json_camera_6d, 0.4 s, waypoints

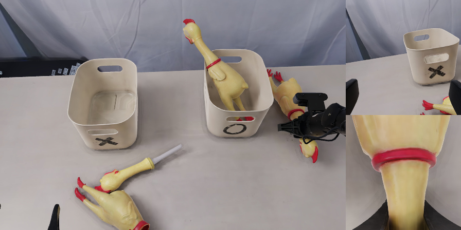R 372 44 855, -1 16 99, 100 0 1, 21. L -272 179 529, -2 -74 68, 99 10 13, 100. Camera 727, 0 -61 -79
{"right": {"position": [0.372, 0.044, 0.855], "rotation": [-0.002, -0.987, 0.160, 1.000, 0.000, 0.011], "gripper": 0.021}, "left": {"position": [-0.272, 0.179, 0.529], "rotation": [0.169, -0.668, -0.725, 0.986, 0.103, 0.135], "gripper": 0.100}}

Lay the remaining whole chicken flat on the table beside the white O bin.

{"right": {"position": [0.374, 0.044, 0.861], "rotation": [-0.004, -0.990, 0.141, 1.000, -0.003, 0.007], "gripper": 0.000}, "left": {"position": [-0.272, 0.179, 0.529], "rotation": [0.168, -0.668, -0.725, 0.986, 0.103, 0.134], "gripper": 0.100}}
